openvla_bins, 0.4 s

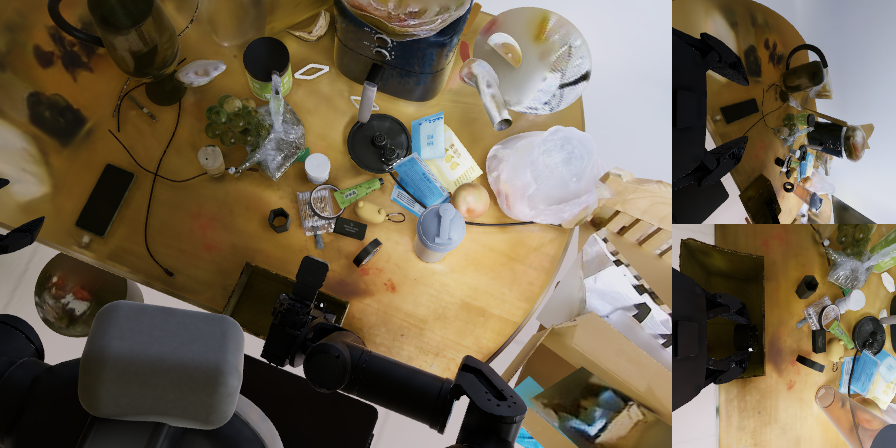R -50 162 1366, 13 -7 99, 93 37 -9, 54. L -538 -45 1228, 55 -41 72, 73 66 -18, 92. Camera 1410, 0 -26 -97

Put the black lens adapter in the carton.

127 130 136 128 128 128 36 128 128 128 128 128 128 255
